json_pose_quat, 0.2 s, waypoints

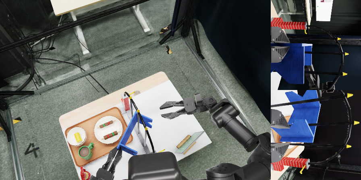R 414 -130 236, -1 97 -25, 100 1 0, 36. L 247 123 215, 85 -53 1, -53 -85 2, 7. Camera 17 39 1359, 44 -3 -90, -11 -99 -2
{"right": {"position": [0.414, -0.130, 0.236], "rotation": [0.435, -0.556, -0.564, -0.429], "gripper": 0.036}, "left": {"position": [0.247, 0.123, 0.215], "rotation": [0.203, 0.680, -0.188, 0.680], "gripper": 0.007}}

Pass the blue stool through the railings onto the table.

{"left": {"position": [0.268, 0.138, 0.217], "rotation": [0.246, 0.663, -0.238, 0.666], "gripper": 0.000}}
